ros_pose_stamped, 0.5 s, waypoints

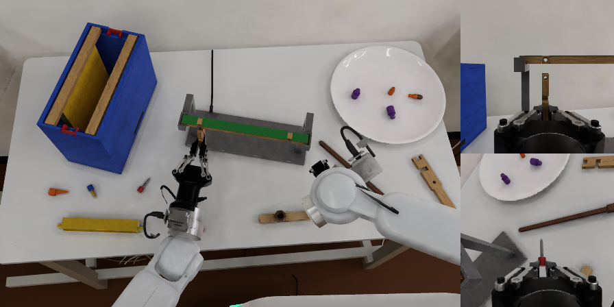R 473 -202 119, 46 -13 -88, -77 -56 -32, 12. L 570 84 135, 98 -21 0, -21 -98 0, 10. Camera 108 26 1081, 40 -1 -91, -2 -100 0
right_pose: {position: {x: 0.4729, y: -0.2016, z: 0.1193}, orientation: {x: -0.849, y: 0.467, z: -0.241, w: 0.055}}
right_gripper: {position: 0.0124}
left_pose: {position: {x: 0.5701, y: 0.0837, z: 0.1347}, orientation: {x: 0.703, y: -0.074, z: 0.704, w: 0.074}}
left_gripper: {position: 0.0099}

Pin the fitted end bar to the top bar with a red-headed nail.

right_pose: {position: {x: 0.4574, y: -0.0400, z: 0.1783}, orientation: {x: -0.888, y: 0.322, z: -0.280, w: 0.170}}
right_gripper: {position: 0.0000}
left_pose: {position: {x: 0.5701, y: 0.0837, z: 0.1348}, orientation: {x: 0.703, y: -0.075, z: 0.703, w: 0.074}}
left_gripper: {position: 0.0000}
